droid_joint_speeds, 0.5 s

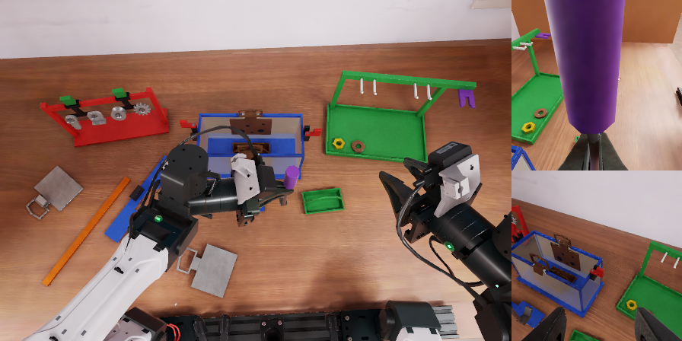R joints -4 38 56 -43 -28 -13, 234 -187 341, 84 41 -37, 44 -90 2, 41. L joints -29 74 41 11 53 18, 245 -30 242, 12 -97 -22, -99 -13 0, 6. Camera 72 27 797, 35 -1 -94, -4 -100 0

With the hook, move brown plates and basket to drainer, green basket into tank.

[0.41, 0.08, 0.07, -0.09, -0.09, -0.06, 0.54, 0.00, 0.00, 0.00, 0.00, 0.00, 0.00, 1.00]
